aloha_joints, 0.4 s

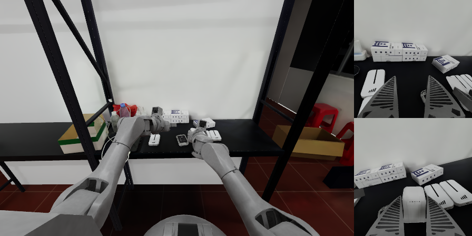R joints -66 4 -22 -85 28 -30 -35, 509 -50 61, 91 0 -42, -9 -98 -19, 58. L joints 58 8 9 -89 -26 53 7, 539 117 97, 84 -23 -49, -17 -97 17, 77. Base. Camera -241 27 557, 89 4 -46, 5 -100 -1
[1.005, 0.132, 0.163, -1.548, -0.462, 0.932, 0.119, 0.64, -1.152, 0.067, -0.383, -1.489, 0.485, -0.522, -0.609, 0.49, 0.000, 0.000, 0.000]

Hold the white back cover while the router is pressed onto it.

[1.102, 0.079, 0.068, -1.637, -0.535, 0.914, 0.129, 0.65, -1.238, 0.057, -0.328, -1.567, 0.553, -0.439, -0.529, 0.43, 0.000, 0.000, 0.001]
